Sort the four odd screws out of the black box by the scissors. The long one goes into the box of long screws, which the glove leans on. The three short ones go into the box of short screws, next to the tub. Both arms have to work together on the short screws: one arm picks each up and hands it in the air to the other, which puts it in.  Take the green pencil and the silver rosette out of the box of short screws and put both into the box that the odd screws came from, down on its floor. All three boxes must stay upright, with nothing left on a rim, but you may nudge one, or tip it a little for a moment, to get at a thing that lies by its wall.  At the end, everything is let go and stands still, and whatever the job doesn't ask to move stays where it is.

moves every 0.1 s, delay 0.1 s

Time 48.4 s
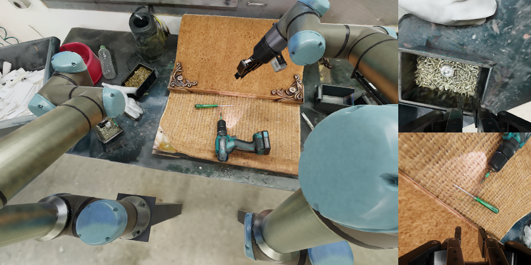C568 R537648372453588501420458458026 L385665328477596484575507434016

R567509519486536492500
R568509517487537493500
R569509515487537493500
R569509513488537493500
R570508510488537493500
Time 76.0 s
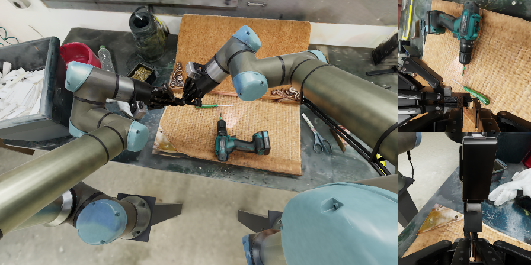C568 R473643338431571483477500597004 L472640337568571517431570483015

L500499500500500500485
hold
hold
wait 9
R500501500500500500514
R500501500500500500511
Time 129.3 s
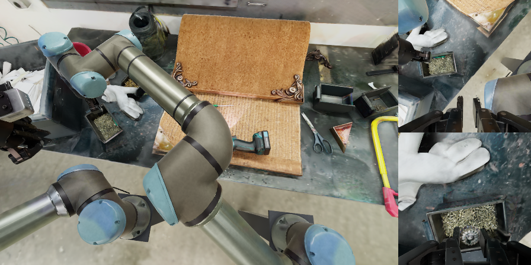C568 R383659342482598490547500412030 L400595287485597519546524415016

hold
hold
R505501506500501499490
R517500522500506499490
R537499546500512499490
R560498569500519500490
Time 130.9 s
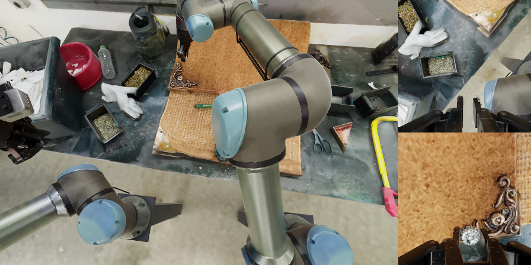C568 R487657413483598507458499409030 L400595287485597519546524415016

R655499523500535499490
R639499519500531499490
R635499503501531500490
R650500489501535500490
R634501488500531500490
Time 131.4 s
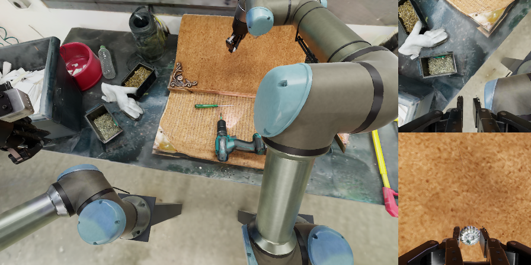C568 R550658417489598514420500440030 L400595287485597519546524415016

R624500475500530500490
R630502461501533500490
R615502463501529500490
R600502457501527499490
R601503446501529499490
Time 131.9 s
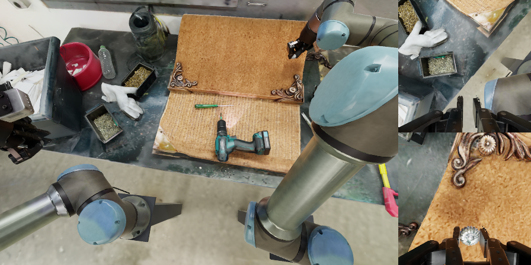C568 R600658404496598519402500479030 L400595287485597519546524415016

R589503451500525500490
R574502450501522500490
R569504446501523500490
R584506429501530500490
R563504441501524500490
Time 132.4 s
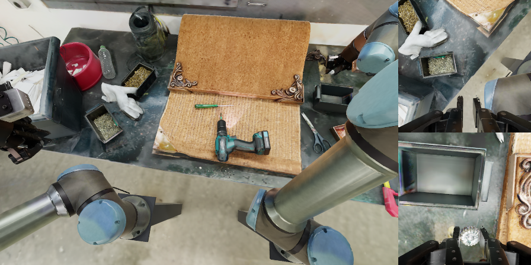C568 R641661376505598520403500524030 L400595287485597519546524415016

R544502454500517500490
R526501471500510499490
R511500488500504500490
R503500497
hold
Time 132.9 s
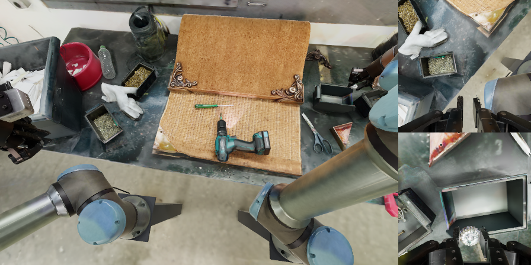C568 R653661364507598519408499539030 L400595287485597519546524415016

hold
hold
R501517502
R502555503
R500590502
R497585499
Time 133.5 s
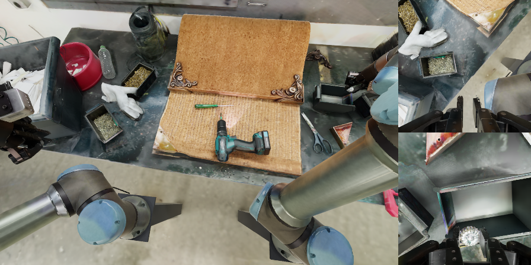C568 R654677365508598519408500539030 L400595287485597519546524415016

R496547498
R497514499
R498502499
hold
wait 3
R500501500500500500514
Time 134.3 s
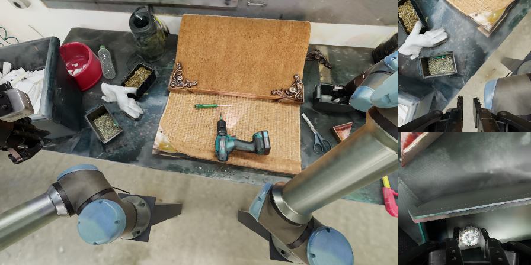C568 R653689364508598519408500539030 L400595287485597519546524415016

R500501500500500500512
R500501500500500500512
R500501500500500500505
hold
hold
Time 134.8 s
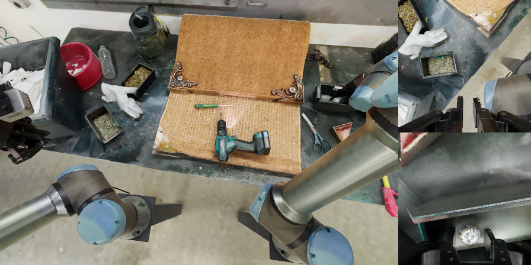C568 R653689364508598519408500539042 L400595287485597519546524415016

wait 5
R500495500
R500491500
R500473500500500500488
R501456501500500499488
R501440501500500499471
R501437501500500499481
R501443501501500500472
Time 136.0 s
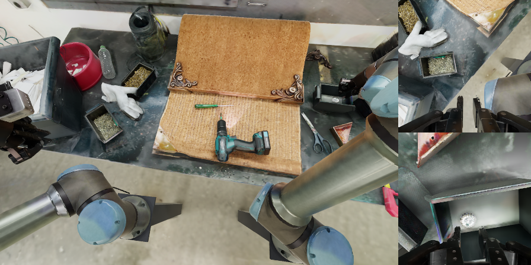C568 R653671364508598518408500539012 L400595287485597519546524415016

R501452501501500500488
R500473501501500500490
R501487501
R501498500
R501498500
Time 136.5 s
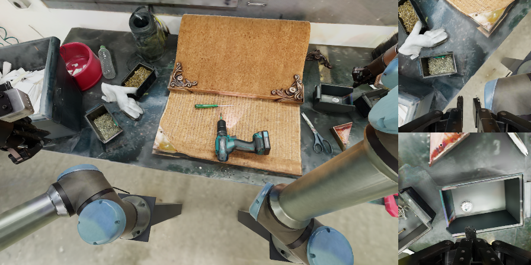C568 R653659364508598519408500539000 L400595287485597519546524415016

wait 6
R500500500500500500524
R500500500500500500524
R500500500500500500522
R500500500500500500509
hold
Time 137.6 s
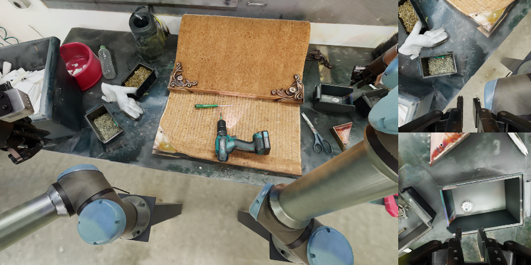C568 R653659364508598519408500539024 L400595287485597519546524415016

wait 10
R496500503
R486500513500498500500
R469499528500495500500
R449501543499492500500
R429502554499489500500
R410502561500487500500
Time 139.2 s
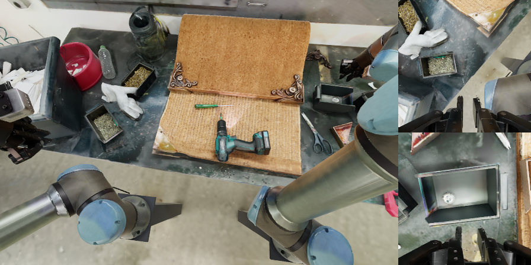C568 R637658378506598520405500531024 L400595287485597519546524415016

R390502564500485500500
R370503564500483499500
R351504559500482499500
R400504535500488500500
R389504526500488500500
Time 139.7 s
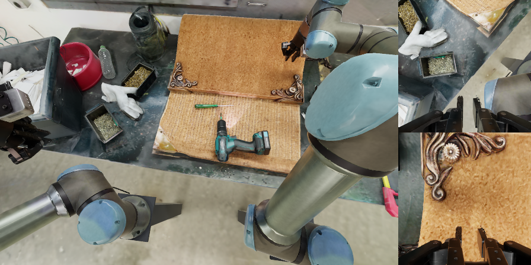C568 R581658405502598522400501506024 L400595287485597519546524415016

R364505520500485500500
R378504517500487500500
R374506505500486500500
R354507493501485500500
R368506493501486500500
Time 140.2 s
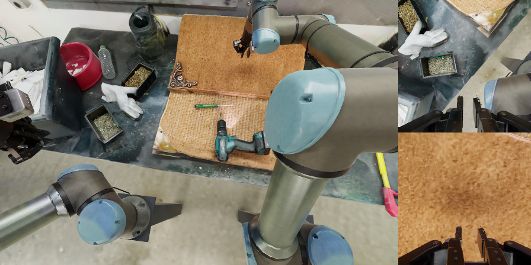C568 R524659410497597523401500484024 L400595287485597519546524415016

R371507479500487500500
R357508464500485500500
R372507466500487500500
R380508455501488500500
R373508441501487500500
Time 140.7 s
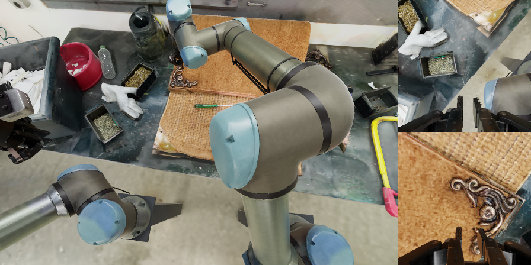C568 R471661398492597522406500466024 L400595287485597519546524415016

R387508446501488500500
R401508441500489500500
R401509431500488500500
R412507438500489500500
R428507441500491500500
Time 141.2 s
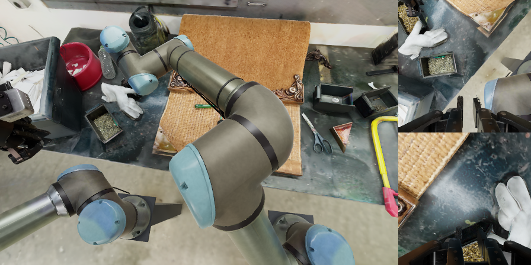C568 R417664368487597522415500447024 L400595287485597519546524415016

R433507438500492500500
R418508422500490500500
R443508440500493500500
R466506463500495500500
R486505483
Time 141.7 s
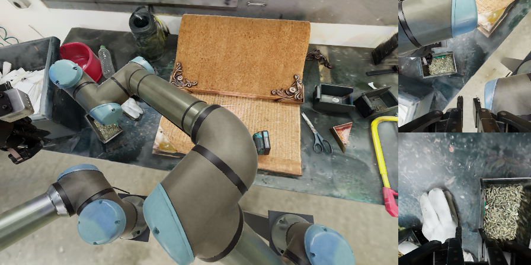C568 R391665343484597520422500438024 L400595287485597519546524415016

R496503495
R499503499
R499503499
R499503499
hold
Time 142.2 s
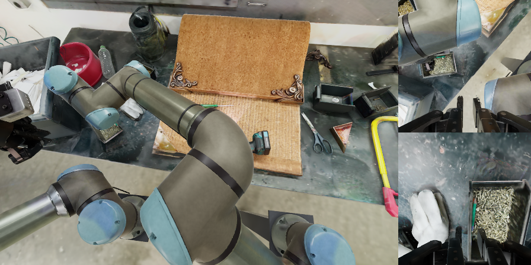C568 R390666342484597520422500437024 L400595287485597519546524415016

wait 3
R500513500
R500537500
R501547500
R501532500
R501510500
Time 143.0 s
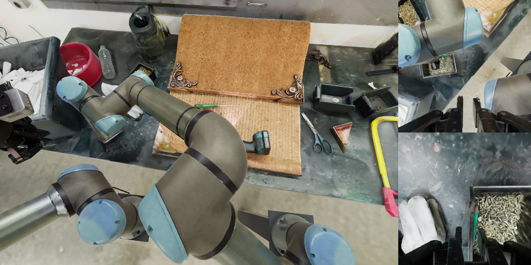C568 R390679342484597520422500437024 L400595287485597519546524415016

hold
hold
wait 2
R500500500500500500476
R500499500500500500476
R500499500500500500478
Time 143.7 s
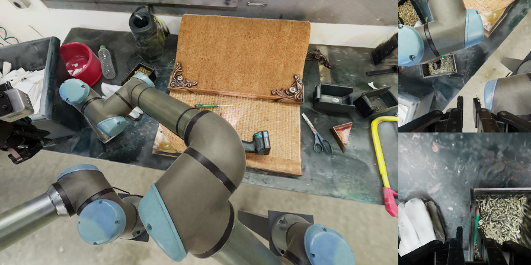C568 R390679342484597520422500437007 L400595287485597519546524415016

R500499500500500500493
R500499500500500500493
R500499500500500500493
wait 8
R498496499503500497493
R497491498506500493493
R493487495510500488493
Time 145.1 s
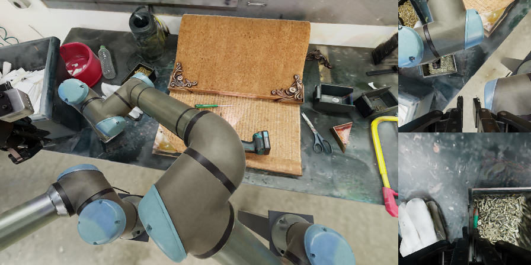C568 R390677342487596523422505437007 L400595287485597519546524415016

R492488493511500486493
R494495495506500492493
R499502499500500499493
R502508501496500504493
R503505502497500504493
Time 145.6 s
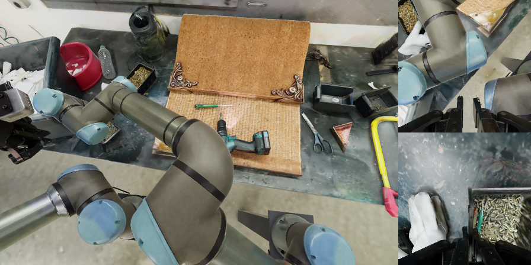C568 R388675340496595530423516438007 L400595287485597519546524415016

R502505502497501504493
R502504502497501503493
R502504502497500503493
R502503501498500503493
R502503501498500503493
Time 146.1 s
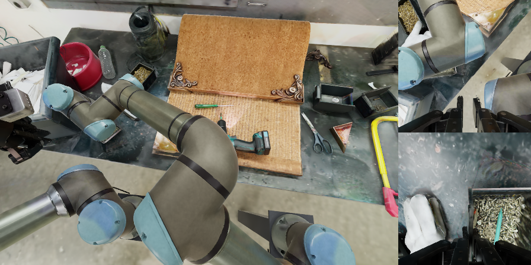C568 R389676341491596526422510438007 L400595287485597519546524415016

R502503501
R502503502498500502493
R501503501
R501503501498500502493
R501503501
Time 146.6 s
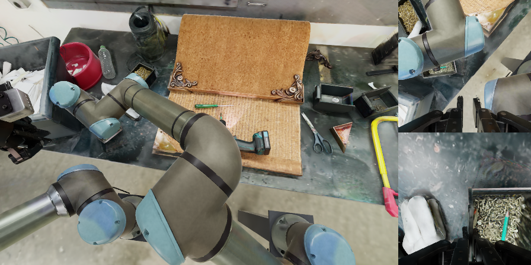C568 R389677341489597524422506438007 L400595287485597519546524415016

R502503501498500502493
R502503501498500502493
R502504501498500503493
R501503501498500503493
R501503501
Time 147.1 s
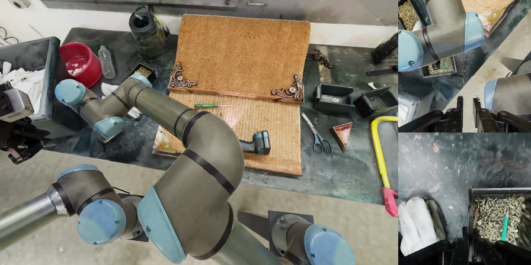C568 R390678342485597521422501437007 L400595287485597519546524415016

R501502501
hold
hold
hold
hold
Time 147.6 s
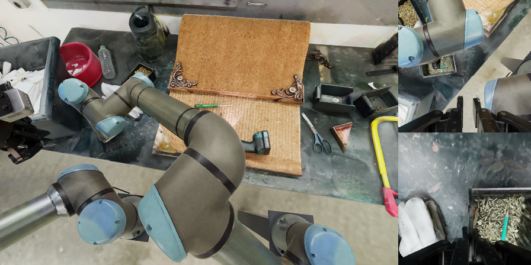C568 R390678342484597520422500437007 L400595287485597519546524415016

R502501501497500503493
R503500502495500506493
R504500503492500510493
R504499504491500512493
R503499503493500509493
R503499503494500508493
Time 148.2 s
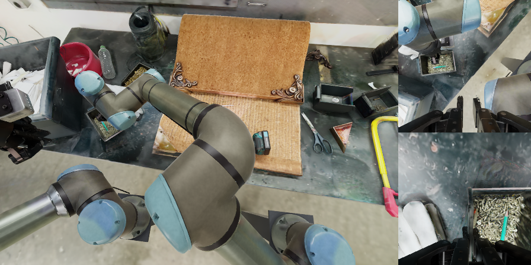C568 R392679343471595509423483439007 L400595287485597519546524415016

R503499503494500508493
R504500504492500510493
R502499502494500507493
R499499500500500501493
R497498498504500496493
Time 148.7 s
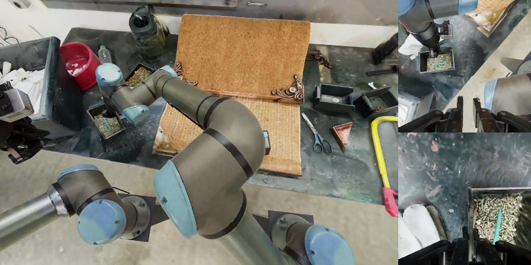C568 R393679344462592502425470441007 L400595287485597519546524415016

R496498497506500494493
R496498497505500494493
R496500497504500494493
R496501497504500495493
R497502497502500497493
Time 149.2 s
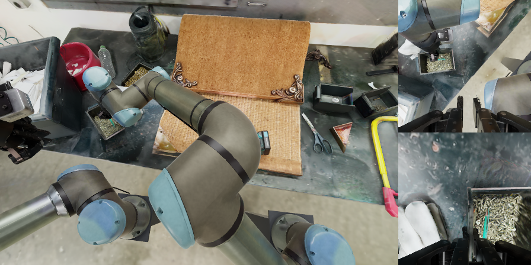C568 R392678344471595509423482439007 L400595287485597519546524415016

R498502498502500497493
R497502498502500497493
R496501498504499496493
R497502497504499496493
R497501497503500496493
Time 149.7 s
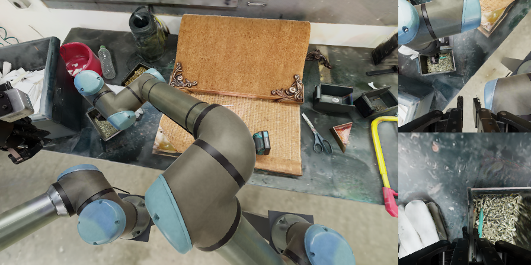C568 R392678343476596514422489438007 L400595287485597519546524415016

R497502497503500496493
R496501497502500496493
R497502497503500496493
R497501498503500496493
R497502498503500496493
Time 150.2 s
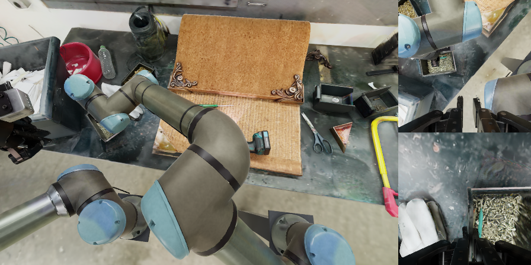C568 R391678342482597518422497438007 L400595287485597519546524415016

R497502498502500497493
R498503498
R499503498
R499503498
R499503498
